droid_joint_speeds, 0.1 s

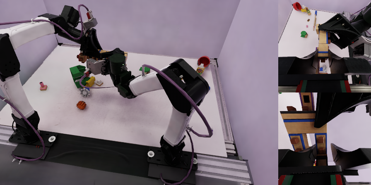R joints 56 87 44 44 25 -83, 338 -6 257, 86 50 0, 7 -12 99, 49. L joints -18 97 91 -46 63 43, 332 62 261, 1 -93 -36, -99 -5 9, 31. Camera -346 -219 727, 70 11 -71, 15 -99 0

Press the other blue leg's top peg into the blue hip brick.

[-0.01, 0.01, -0.01, 0.03, -0.01, 0.00, 0.47, 0.01, -0.01, -0.01, -0.01, 0.01, 0.02, 0.79]
